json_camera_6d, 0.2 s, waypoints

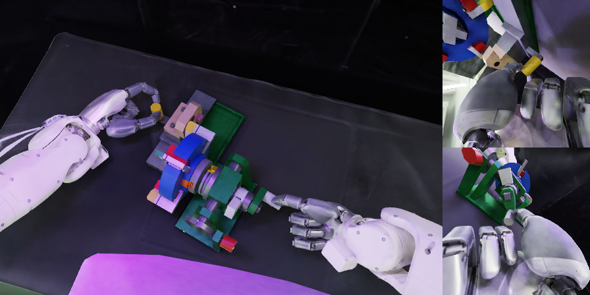R 103 106 731, -97 -24 11, -1 -38 -92, 16, tips -41 -82 196, -39 -105 197, -21 -75 99, -2 -79 92, 15 -87 82. L -142 -87 826, 86 6 51, -17 -91 39, 21, tips -44 82 196, -43 112 197, -20 75 102, 0 77 96, 19 83 84. Camera 796, 0 -40 -92
{"right": {"position": [0.103, 0.106, 0.731], "rotation": [-0.262, 0.892, -0.369, -0.008, -0.385, -0.923], "gripper": 0.016, "thumb": [-0.041, -0.082, 0.196], "index": [-0.039, -0.105, 0.197], "middle": [-0.021, -0.075, 0.099], "ring": [-0.002, -0.079, 0.092], "little": [0.015, -0.087, 0.082]}, "left": {"position": [-0.142, -0.087, 0.826], "rotation": [-0.488, 0.418, 0.766, -0.166, -0.906, 0.389], "gripper": 0.021, "thumb": [-0.044, 0.082, 0.196], "index": [-0.043, 0.112, 0.197], "middle": [-0.020, 0.075, 0.102], "ring": [0.000, 0.077, 0.096], "little": [0.019, 0.083, 0.084]}}

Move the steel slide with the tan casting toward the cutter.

{"right": {"position": [0.098, 0.121, 0.736], "rotation": [-0.257, 0.894, -0.367, -0.011, -0.383, -0.924], "gripper": 0.000, "thumb": [-0.041, -0.081, 0.196], "index": [-0.039, -0.105, 0.197], "middle": [-0.021, -0.075, 0.099], "ring": [-0.002, -0.079, 0.093], "little": [0.015, -0.087, 0.082]}, "left": {"position": [-0.142, -0.087, 0.826], "rotation": [-0.485, 0.431, 0.761, -0.166, -0.900, 0.404], "gripper": 0.000, "thumb": [-0.044, 0.082, 0.196], "index": [-0.043, 0.112, 0.197], "middle": [-0.020, 0.075, 0.102], "ring": [0.000, 0.077, 0.095], "little": [0.019, 0.083, 0.084]}}
